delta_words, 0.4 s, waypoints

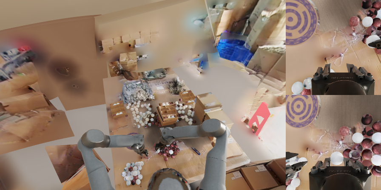R 104 1209 503, -21 98 -1, 95 21 25, 36. L -15 1220 463, 19 98 4, 96 -17 -23, 45. Camera 1310, -2 71 71, 100 2 0

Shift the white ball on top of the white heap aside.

R left 137 down 20 near 40 tipnear 1 ccw 1 tipleft 10 close 11 L left 65 up 5 near 105 tipnear 2 ccw 8 tipleft 9 open 1
